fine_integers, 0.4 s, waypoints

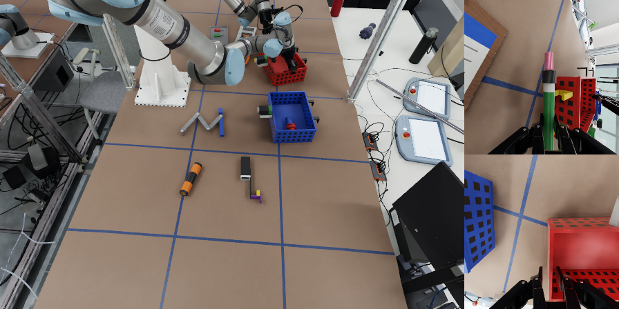R 665 90 92, 33 11 -94, -34 94 -1, 31. L 559 395 57, 24 -70 -67, 24 -62 74, 22. Camera 416 -1124 1014, -3 58 -82, 100 6 1
66521,9015,9177,-4850,27495,753,3149,55886,39499,5697,22710,4096,1557,2221

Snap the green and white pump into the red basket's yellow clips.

66466,9339,8594,-4862,27499,786,3213,55893,39531,5691,22710,4095,1555,4
